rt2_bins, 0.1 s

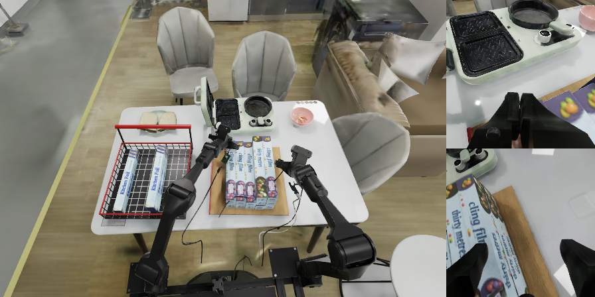R 365 -261 196, 60 -8 -80, -36 -92 -18, 84. L 592 -11 111, 71 -38 -59, -47 -88 0, 0. Camera -118 30 1055, 57 -1 -82, -4 -100 -1

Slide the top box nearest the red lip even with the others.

0 128 128 128 128 128 128 0 127 128 128 128 128 128 255
